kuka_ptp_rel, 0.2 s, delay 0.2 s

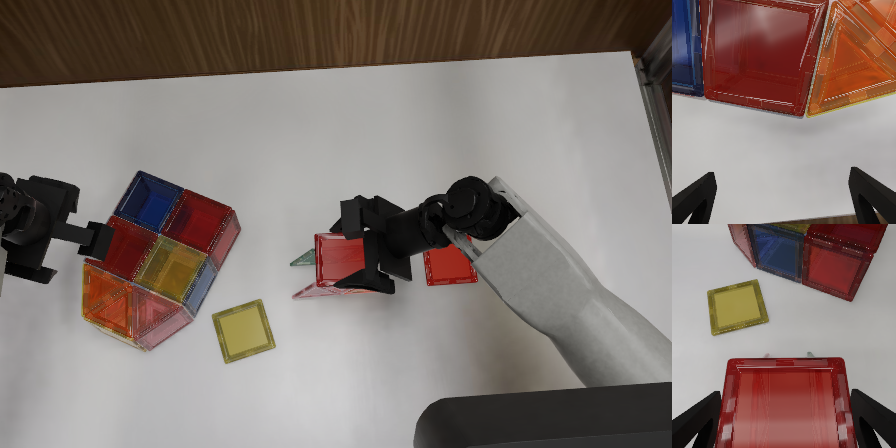R joints -11 -21 37 100 9 -28 62, 447 81 104, -1 79 -62, 100 -2 -4, 77. L joints 0 58 -9 -100 -33 -5 80, 491 458 131, 12 -4 -99, -94 33 -13, 82. Camera 146 111 1002, 36 -3 -93, -8 -100 0

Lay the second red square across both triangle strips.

R: PTP_REL {A1 0.11, A2 -0.07, A3 -0.01, A4 -0.14, A5 -0.02, A6 0.29, A7 -0.11}
R: GRIP(63.9)
L: GRIP(83.1)
